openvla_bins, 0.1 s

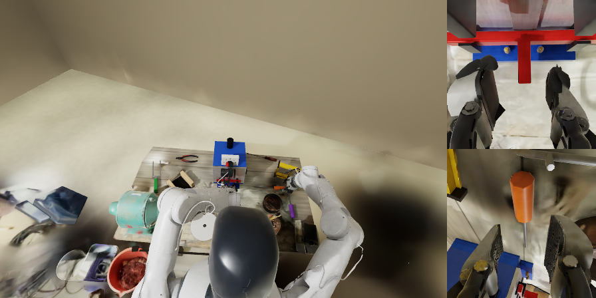R 367 229 1186, -24 36 90, -8 92 -39, 39. L 29 218 1158, 1 -10 99, 100 3 -1, 40. Camera 1106, 2 -65 -76

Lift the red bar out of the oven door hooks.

128 128 128 128 128 128 84 128 128 130 128 128 128 85
